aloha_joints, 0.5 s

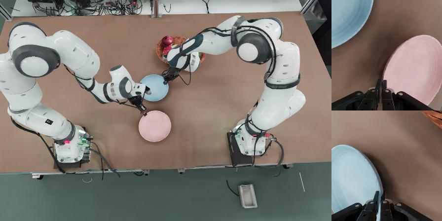R joints 29 32 20 -123 49 157 -25, 347 -44 23, -22 44 -87, 38 -79 -49, 3. L joints -28 19 -38 -146 -61 161 47, 123 97 35, -39 -33 -86, -66 -56 51, 2. Camera -301 -8 1137, 37 -2 -93, -4 -100 1
[-0.485, 0.339, -0.668, -2.555, -1.072, 2.809, 0.817, 0.03, 0.506, 0.554, 0.341, -2.140, 0.853, 2.736, -0.440, 0.04]

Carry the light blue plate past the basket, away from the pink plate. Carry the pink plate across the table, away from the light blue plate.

[-0.471, 0.270, -0.667, -2.567, -1.056, 2.750, 0.794, 0.00, 0.499, 0.402, 0.310, -2.213, 0.823, 2.638, -0.398, 0.00]
